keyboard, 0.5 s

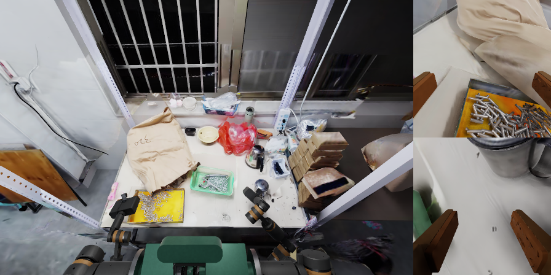R 246 1086 454, 5 84 54, 74 33 -59, 39. L -485 1078 469, -1 38 93, 96 -27 12, 72. Camera 1179, -2 76 64, 100 3 0

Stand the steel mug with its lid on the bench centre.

R> d34 r3 s14 i3 q14 l14
